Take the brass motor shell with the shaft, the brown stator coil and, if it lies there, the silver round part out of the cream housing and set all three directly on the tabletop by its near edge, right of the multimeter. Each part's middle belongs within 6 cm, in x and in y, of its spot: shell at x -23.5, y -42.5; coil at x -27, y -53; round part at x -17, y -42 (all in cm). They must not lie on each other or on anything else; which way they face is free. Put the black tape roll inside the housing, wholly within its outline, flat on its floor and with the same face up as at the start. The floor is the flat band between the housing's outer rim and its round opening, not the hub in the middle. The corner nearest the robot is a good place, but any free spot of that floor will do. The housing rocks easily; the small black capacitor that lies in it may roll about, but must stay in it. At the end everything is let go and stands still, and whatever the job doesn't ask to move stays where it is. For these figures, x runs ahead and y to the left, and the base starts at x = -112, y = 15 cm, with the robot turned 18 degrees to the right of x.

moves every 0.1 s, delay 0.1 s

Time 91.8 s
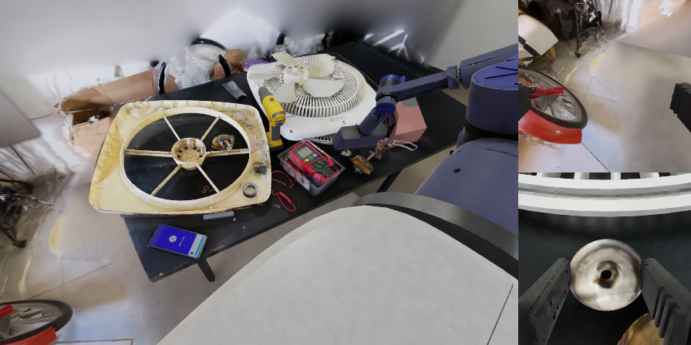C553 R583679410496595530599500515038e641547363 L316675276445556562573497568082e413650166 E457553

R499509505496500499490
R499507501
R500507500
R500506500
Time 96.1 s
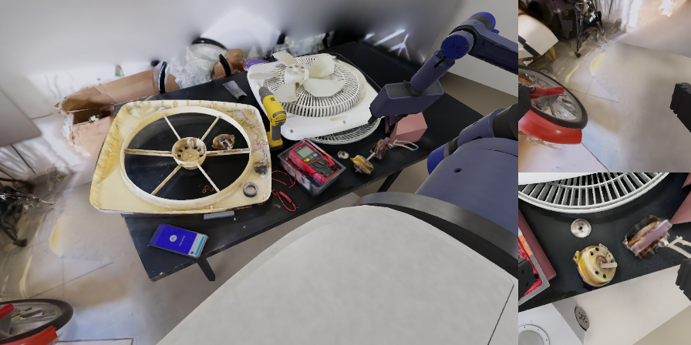C553 R598634400496595530599500514082e664563319 L316674276445556562573497568082e413649166 E457553

hold
hold
hold
hold
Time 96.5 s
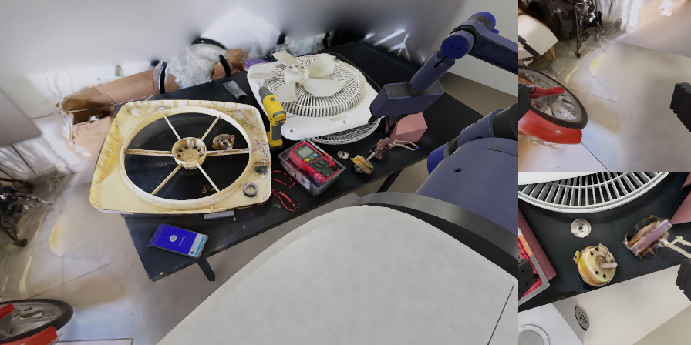C553 R598634400496595530599500514082e664563319 L316674276445556562573497568082e413649166 E457553

hold
hold
hold
hold
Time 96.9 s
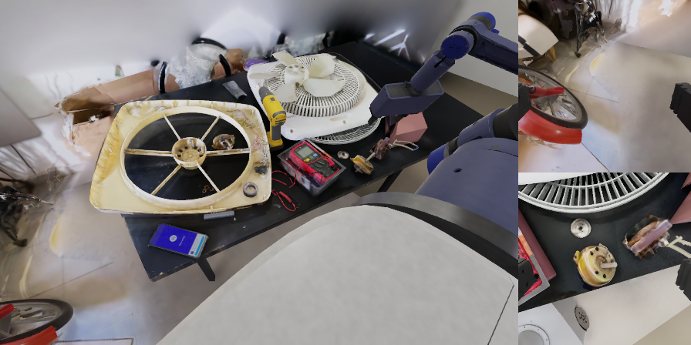C553 R598634400496595530599500514082e664563319 L316674276445556562573497568082e413649166 E457553

hold
hold
hold
hold
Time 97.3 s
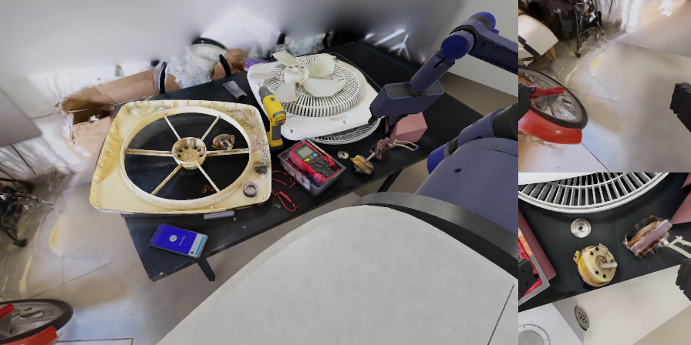C553 R598634400496595530599500514082e664563319 L316674276445556562573497568082e413649166 E457553

done
